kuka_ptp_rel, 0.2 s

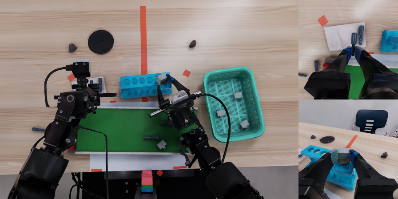R joints 8 14 -41 50 20 -3 38, 343 -53 95, 92 40 -6, 40 -92 0, 23. L joints -17 -24 30 77 -33 22 61, 321 161 58, 33 -1 -94, 2 -100 2, 7. Camera 159 3 856, 16 -2 -99, -3 -100 1

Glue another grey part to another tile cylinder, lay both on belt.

R: PTP_REL {A1 -0.06, A2 -0.02, A3 -0.03, A4 -0.27, A5 -0.01, A6 0.03, A7 0.33}
R: GRIP(12.6)
L: PTP_REL {A1 2.80, A2 -2.22, A3 -0.69, A4 4.38, A5 -0.72, A6 -1.64, A7 -1.64}
L: GRIP(0.0)
